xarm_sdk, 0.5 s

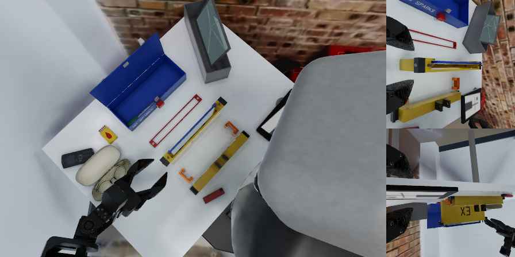R -26 -289 19, 86 49 -17, 18 1 98, 51. L 274 156 117, 0 -83 -56, -100 0 0, 51. Camera 183 100 854, 13 -14 -98, -72 -69 0
right.set_servo_cartesian([-26.5, -288.7, 18.9, 99.5, -4.5, 119.0])
right.set_gripper_position(472)
left.set_servo_cartesian([273.9, 156.1, 117.1, -179.9, -56.2, -89.9])
left.set_gripper_position(469)

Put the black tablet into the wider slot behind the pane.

right.set_servo_cartesian([3.6, -288.1, 21.3, 99.2, -4.2, 118.5])
right.set_gripper_position(481)
left.set_servo_cartesian([274.1, 156.0, 117.2, -179.8, -56.1, -90.0])
left.set_gripper_position(483)
